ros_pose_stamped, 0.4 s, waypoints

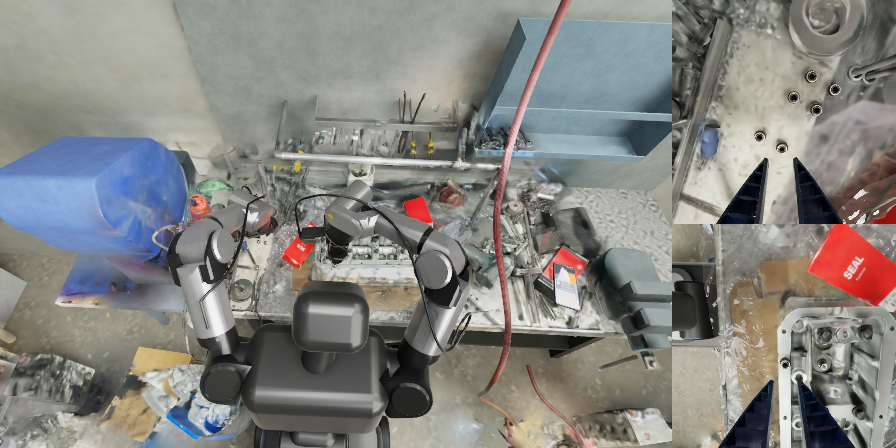R 346 -26 207, 0 13 -99, 100 4 0, 20. L 491 244 59, 24 9 -97, 38 -93 1, 20. Camera -169 -48 1207, 53 2 -85, 5 -100 1
right_pose: {position: {x: 0.3459, y: -0.0261, z: 0.2073}, orientation: {x: -0.691, y: -0.720, z: -0.045, w: 0.045}}
right_gripper: {position: 0.0198}
left_pose: {position: {x: 0.4908, y: 0.2443, z: 0.0588}, orientation: {x: -0.973, y: -0.191, z: -0.129, w: 0.022}}
left_gripper: {position: 0.0201}

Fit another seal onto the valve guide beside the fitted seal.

right_pose: {position: {x: 0.3453, y: -0.0256, z: 0.1519}, orientation: {x: -0.691, y: -0.720, z: -0.045, w: 0.045}}
right_gripper: {position: 0.0206}
left_pose: {position: {x: 0.4909, y: 0.2444, z: 0.0588}, orientation: {x: -0.973, y: -0.191, z: -0.128, w: 0.022}}
left_gripper: {position: 0.0203}
